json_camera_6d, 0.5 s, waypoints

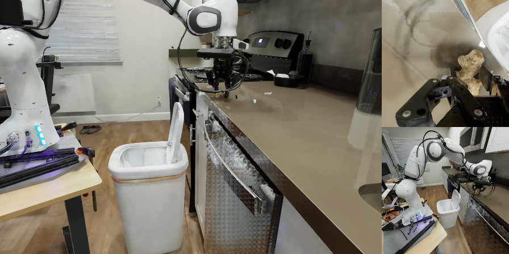R 122 -130 950, -1 94 34, -84 -19 51, 42. Camera 218, 0 -94 -34
{"arm": {"position": [0.122, -0.130, 0.950], "rotation": [-0.545, 0.285, -0.788, -0.838, -0.193, 0.510], "gripper": 0.042}}

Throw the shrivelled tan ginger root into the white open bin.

{"arm": {"position": [0.112, -0.171, 0.941], "rotation": [-0.544, 0.283, -0.790, -0.839, -0.194, 0.508], "gripper": 0.002}}
